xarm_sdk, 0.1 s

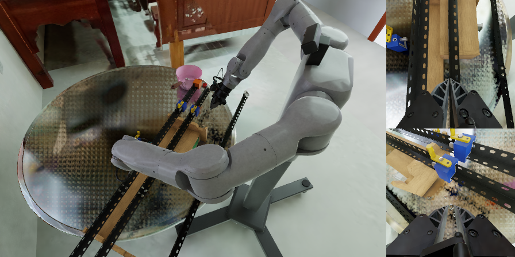R 376 -137 100, 36 36 -86, 55 -83 -11, 11. L 461 317 107, 0 -31 -95, -100 1 0, 2. Camera 120 640 940, 26 -56 -78, -91 -42 0
right.set_servo_cartesian([375.7, -136.6, 99.7, -172.5, -29.8, 30.1])
right.set_gripper_position(114)
left.set_servo_cartesian([461.3, 316.8, 107.0, -180.0, -18.1, -90.4])
left.set_gripper_position(20)

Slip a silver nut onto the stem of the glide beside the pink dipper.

right.set_servo_cartesian([387.1, -167.4, 120.5, -171.9, -27.8, 28.9])
right.set_gripper_position(0)
left.set_servo_cartesian([461.2, 316.9, 107.0, -180.0, -18.1, -90.4])
left.set_gripper_position(0)
